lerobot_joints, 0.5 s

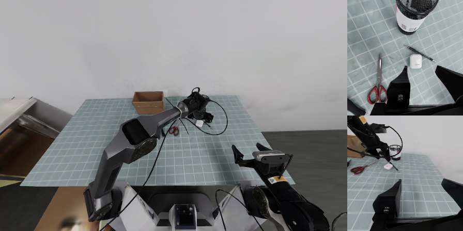R joints -2 1 1 8 25 -12, 175 -287 125, 93 1 -37, 5 -100 8, 100. L joints -49 131 -117 5 58 -30, 364 -118 78, 27 -24 -93, -40 -91 12, 70. Camera 19 30 564, 61 1 -79, 0 -100 -2
{"right_j1.pos": -1.9, "right_j2.pos": 0.7, "right_j3.pos": 0.6, "right_j4.pos": 8.2, "right_j5.pos": 24.6, "right_j6.pos": -11.7, "right_grip.pos": 100, "left_j1.pos": -49.5, "left_j2.pos": 130.8, "left_j3.pos": -117.0, "left_j4.pos": 5.5, "left_j5.pos": 58.3, "left_j6.pos": -29.8, "left_grip.pos": 70}

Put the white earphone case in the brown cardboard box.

{"right_j1.pos": -1.9, "right_j2.pos": 0.7, "right_j3.pos": 0.6, "right_j4.pos": 8.2, "right_j5.pos": 24.6, "right_j6.pos": -11.7, "right_grip.pos": 100, "left_j1.pos": -49.4, "left_j2.pos": 136.5, "left_j3.pos": -119.1, "left_j4.pos": 6.4, "left_j5.pos": 54.7, "left_j6.pos": -30.9, "left_grip.pos": 71}
